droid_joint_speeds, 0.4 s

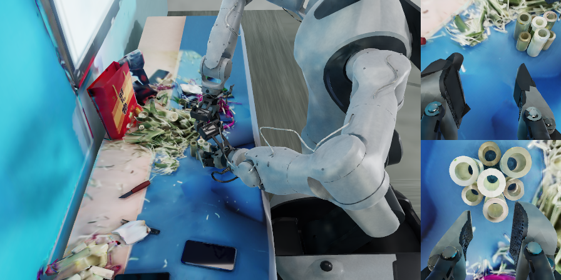R joints -155 64 126 -101 8 0 18, 408 -76 86, 18 40 -90, 91 -42 0, 34. L joints 0 -27 37 -116 20 11 14, 398 116 166, 58 -69 -43, -77 -64 0, 41. Camera 388 916 942, 0 -74 -67, -100 1 -1

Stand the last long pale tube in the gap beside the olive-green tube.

[0.33, -0.09, 0.08, -0.20, 0.16, -0.05, 0.22, 0.55, 0.00, 0.00, 0.00, 0.00, 0.00, 0.00, 0.00, 0.65]
